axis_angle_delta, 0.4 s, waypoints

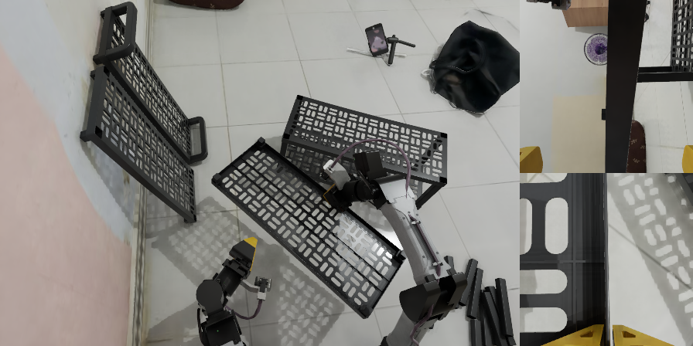R 432 -63 250, 36 43 -83, 72 -70 -5, 3. L 267 172 271, 80 -59 -1, 0 1 -100, 68. Camera -13 204 1100, 52 -6 -85, -4 -100 5

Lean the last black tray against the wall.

right position: 0.0 -0.6 1.0; rotation: 0.02 -0.20 -0.98 2.5; gripper: 0.0
left position: -0.6 -1.3 -0.6; rotation: 0.61 -0.19 -0.77 4.6; gripper: 7.0
